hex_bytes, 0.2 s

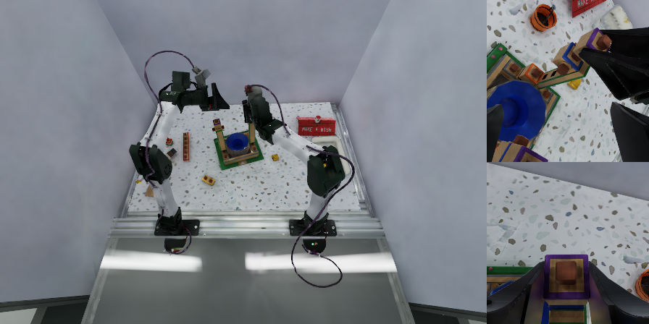R -3 671 676, -26 26 93, 96 -3 28, 31. L -129 632 667, 79 43 44, 61 -59 -53, 85. Camera 932, -4 86 51, 100 5 0

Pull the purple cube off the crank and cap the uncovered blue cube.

8028018077FC7FB7F2FFF7BD7F58527F07DD7F400D
